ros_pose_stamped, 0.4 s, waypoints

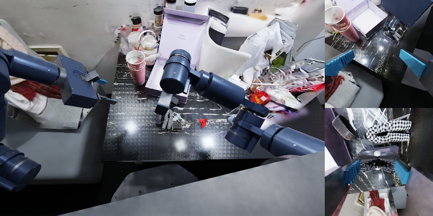R 487 -96 88, 8 14 -99, -88 48 0, 53. L 500 99 248, 17 -55 -82, -95 -30 0, 91. Base. Head -12 62. Camera 152 -16 705, 47 -12 -88, -21 -98 2
right_pose: {position: {x: 0.4873, y: -0.0956, z: 0.0881}, orientation: {x: -0.509, y: 0.857, z: 0.040, w: 0.073}}
right_gripper: {position: 0.0529}
left_pose: {position: {x: 0.5003, y: 0.0991, z: 0.2476}, orientation: {x: 0.769, y: -0.563, z: 0.242, w: 0.180}}
left_gripper: {position: 0.0914}
base: {forward: 0.0000, left: 0.0000, turn_left: 0.000}
head: {pan: -0.207, tilt: 1.081}

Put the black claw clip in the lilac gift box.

right_pose: {position: {x: 0.5883, y: -0.2117, z: 0.1015}, orientation: {x: -0.514, y: 0.850, z: 0.035, w: 0.108}}
right_gripper: {position: 0.0473}
base: {forward: 0.0000, left: 0.0001, turn_left: 0.001}
